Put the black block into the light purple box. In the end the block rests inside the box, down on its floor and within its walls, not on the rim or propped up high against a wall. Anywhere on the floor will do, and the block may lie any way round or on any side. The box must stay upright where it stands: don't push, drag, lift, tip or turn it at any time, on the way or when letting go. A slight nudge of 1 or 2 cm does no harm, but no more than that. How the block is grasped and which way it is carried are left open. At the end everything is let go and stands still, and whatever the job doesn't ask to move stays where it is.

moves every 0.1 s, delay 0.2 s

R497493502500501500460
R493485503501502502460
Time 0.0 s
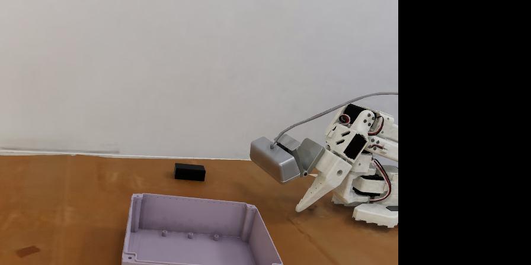C516 R547566394458590485538502408114

R482482510501509502460
R473482516502514501467
R462486525503517499478
R453488531503517500489
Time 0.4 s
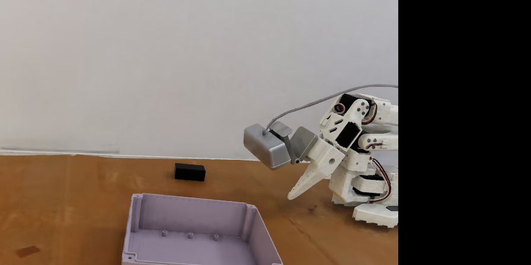C516 R542561396456589489530504405067

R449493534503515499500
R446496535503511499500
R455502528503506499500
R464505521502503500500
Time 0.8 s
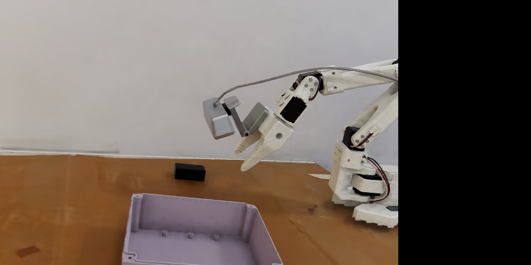C516 R524557408455589502511508401050

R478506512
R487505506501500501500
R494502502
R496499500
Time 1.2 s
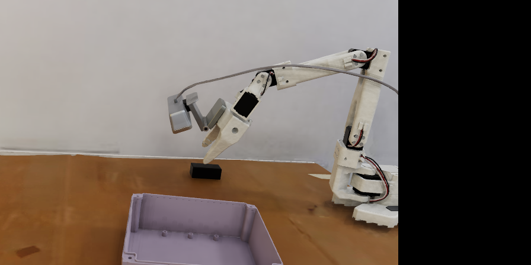C516 R513559415457590506507510401050

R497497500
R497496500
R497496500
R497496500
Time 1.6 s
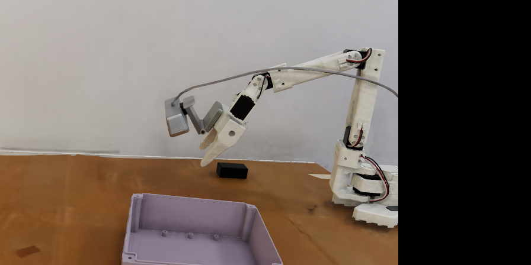C516 R512561415457590506507510401050

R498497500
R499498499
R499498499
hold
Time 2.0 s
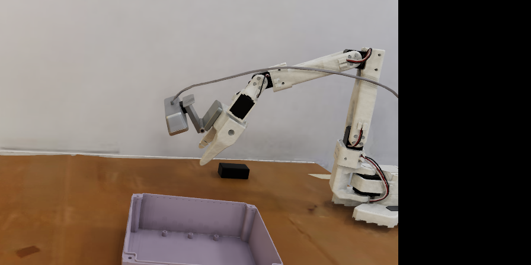C516 R512560415456590507507511401050

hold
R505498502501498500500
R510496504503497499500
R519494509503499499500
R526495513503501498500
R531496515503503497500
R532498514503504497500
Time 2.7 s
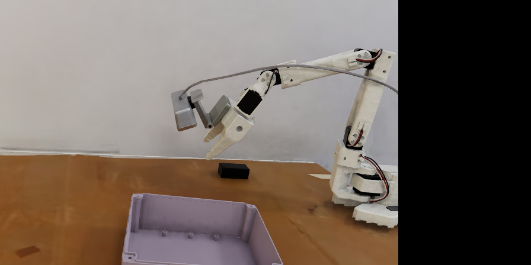C516 R515558417455589509511515402050

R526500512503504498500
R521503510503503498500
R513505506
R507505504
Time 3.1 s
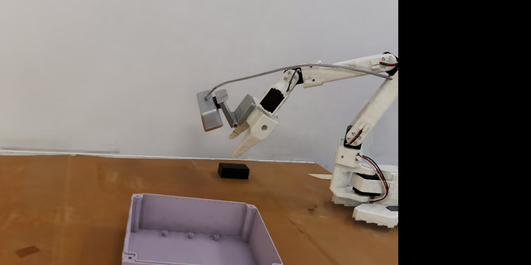C516 R526557422458590514508520402050

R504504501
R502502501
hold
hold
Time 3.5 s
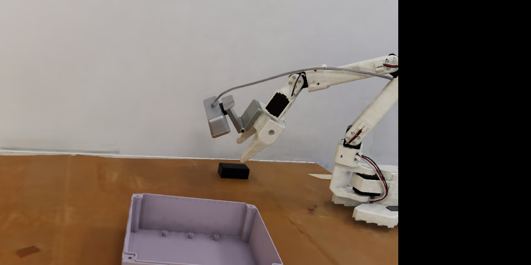C516 R529559423461591515508519402050

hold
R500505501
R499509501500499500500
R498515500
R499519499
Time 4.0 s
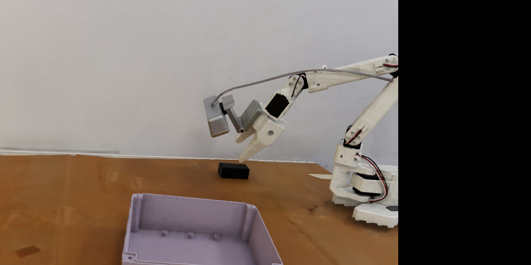C516 R528559423459590516507521402050

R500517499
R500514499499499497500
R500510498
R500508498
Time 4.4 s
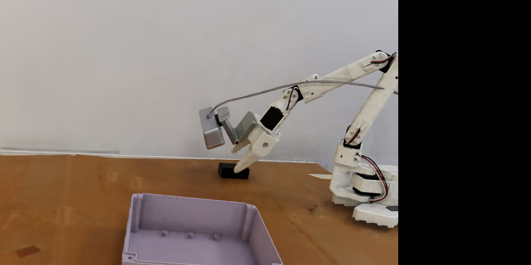C516 R527565424459590516508521403050

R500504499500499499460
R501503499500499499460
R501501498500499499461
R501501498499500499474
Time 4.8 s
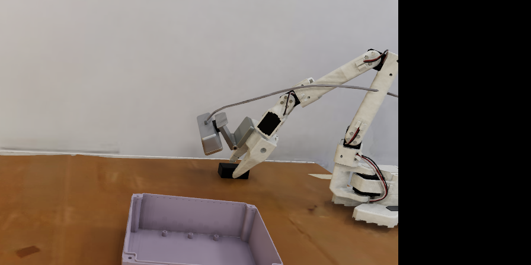C516 R527567424460590516509521403033

R500501498500500499474
R500501499500499500474
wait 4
R500491496
R500481493499499500490
R493471477499490502490
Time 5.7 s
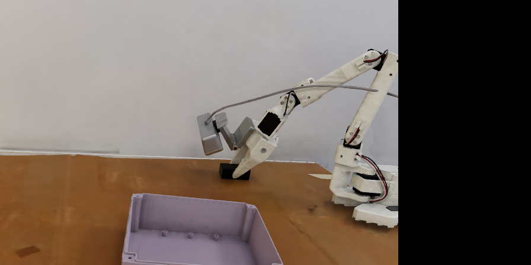C516 R527566424460590516509521403026

R486465463499482505490
R481468447498475505490
R480473439498471505490
R480480433498470504490
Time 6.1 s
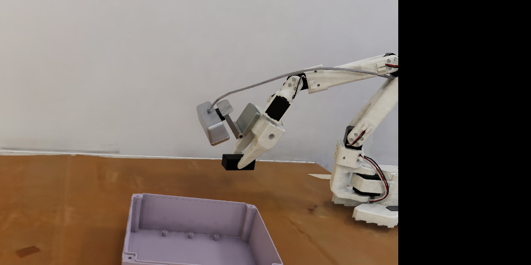C516 R526558413460591507524518405026

R482484432497472502490
R483489432498474500490
R483491432498477500490
R484495432498481499490
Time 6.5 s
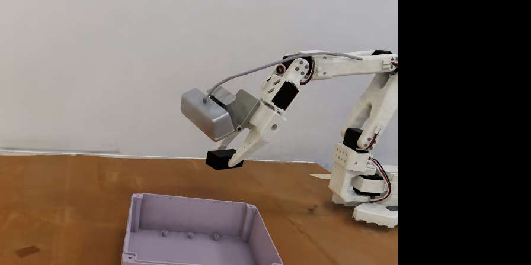C516 R517550389457589487557517420026

R485497432498484499490
R488500443498488499490
R489501450498491500490
R493503463498494500490
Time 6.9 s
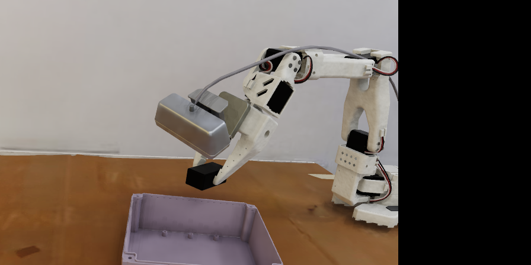C516 R510548365462589476574514435026

R495504473498496500490
R498504484
R500503492
R501501496
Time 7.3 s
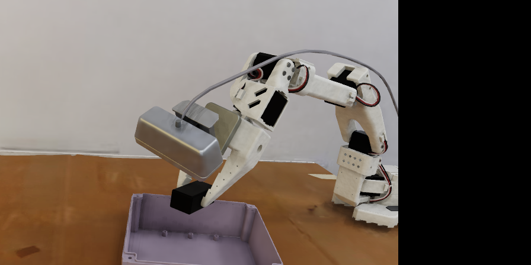C516 R507549353464589471579513440026

R501499497
R501498498
R501498498
R502499498
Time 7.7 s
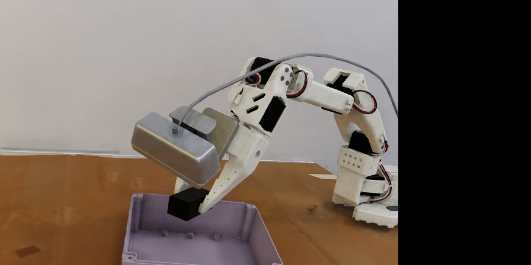C516 R507550352464589471579512440026

R501499498
R501499499
hold
hold
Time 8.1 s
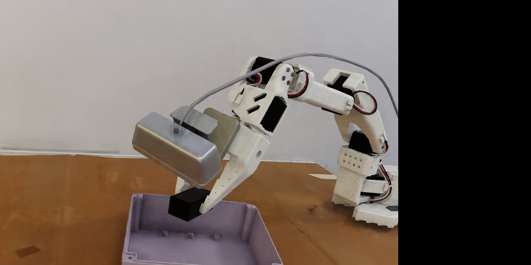C516 R507550351464589471579512440026

hold
R500506499
R499512499501500499490
R499521499
R498526498
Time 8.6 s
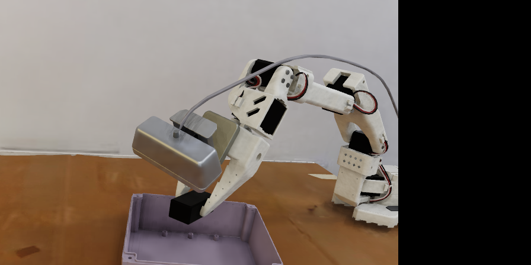C516 R507552351465589472579512440026

R501527499
R500522500
R500516500
R500513500
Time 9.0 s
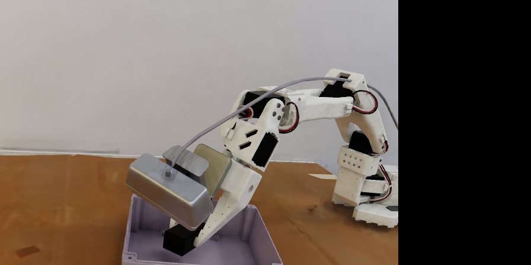C516 R507560351465589471579512440026

R500509500
R500507500501500499490
R500504500
R501503500
